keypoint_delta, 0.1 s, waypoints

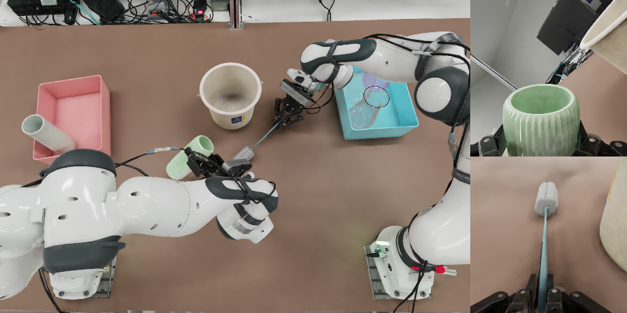R 142 1033 521, -53 66 -53, -70 1 71, 14. L -152 888 362, -61 5 79, 52 77 36, 73. Camera 1057, -2 94 35, 100 2 0

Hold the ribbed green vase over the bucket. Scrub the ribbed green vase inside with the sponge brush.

R508474508520500478477500521 L515494509478469485521531515
